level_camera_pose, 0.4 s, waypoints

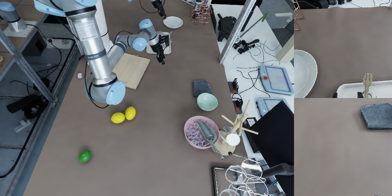R 129 864 935, 43 90 -5, -9 -1 -100, 60. L 163 815 1432, 54 84 -6, -10 0 -100, 32. Camera 1003, 1 82 57, 100 -1 0
R532716484543590495491499400060 L541704608554584494490500400032

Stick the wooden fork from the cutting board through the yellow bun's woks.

done
